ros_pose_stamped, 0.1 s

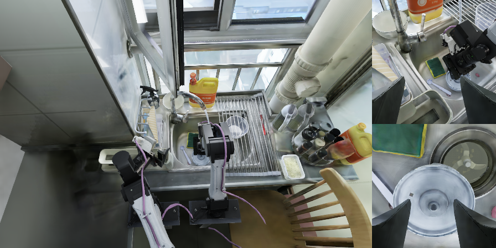R 328 -105 -130, 38 5 -93, -1 -100 -6, 54. L 232 91 209, 81 -57 -14, -58 -82 1, 69. Camera -114 -4 982, 50 -2 -87, -4 -100 0
right_pose: {position: {x: 0.3285, y: -0.1054, z: -0.1300}, orientation: {x: -0.981, y: 0.009, z: -0.191, w: 0.028}}
right_gripper: {position: 0.0544}
left_pose: {position: {x: 0.2324, y: 0.0913, z: 0.2094}, orientation: {x: 0.722, y: -0.225, z: 0.622, w: 0.203}}
left_gripper: {position: 0.0694}

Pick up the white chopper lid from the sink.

right_pose: {position: {x: 0.3214, y: -0.1056, z: -0.1410}, orientation: {x: -0.983, y: 0.009, z: -0.179, w: 0.026}}
right_gripper: {position: 0.0538}
left_pose: {position: {x: 0.2324, y: 0.0913, z: 0.2093}, orientation: {x: 0.722, y: -0.225, z: 0.622, w: 0.204}}
left_gripper: {position: 0.0705}
